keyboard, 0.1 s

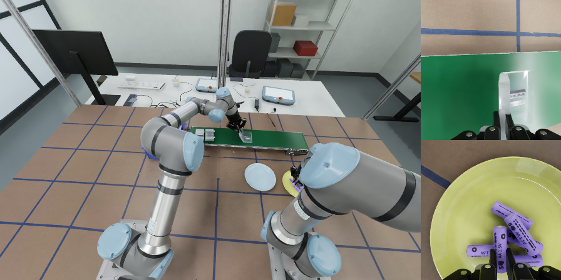R 507 902 468, 3 100 2, 49 0 -87, 14. L 204 805 782, 42 91 -4, 90 -42 -7, 9. Camera 936, 1 75 66, 100 -2 0

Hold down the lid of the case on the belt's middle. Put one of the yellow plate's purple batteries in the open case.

R> r4 s1 x14 L> x9
